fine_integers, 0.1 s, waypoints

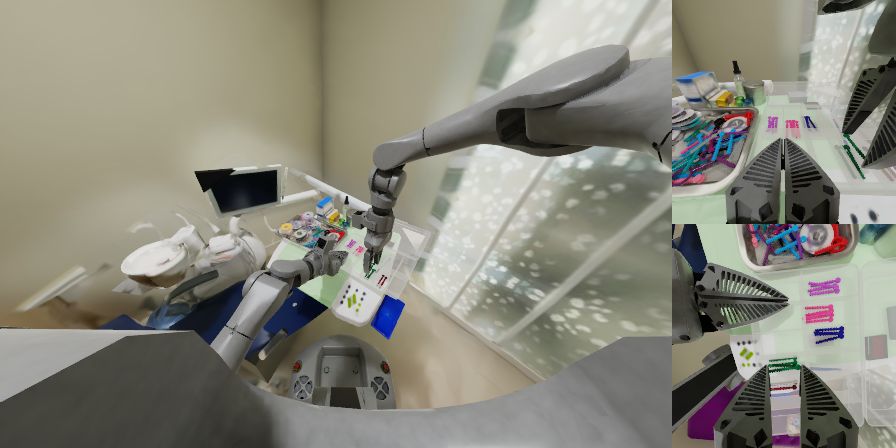R 250 -104 50, -1 0 -100, 75 -66 -1, 54. L 323 -8 34, 72 -52 -47, -58 -81 1, 2. Base. Camera -222 25 586, 81 1 -59, 1 -100 0
25027,-10360,4981,-28568,-12935,85,5423,32312,-786,3419,23310,-7435,13987,237,0,0,0

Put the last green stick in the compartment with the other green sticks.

24821,-9762,2781,-28541,-12928,42,5054,32353,-761,3424,23362,-7442,14049,35,-76,-21,-4
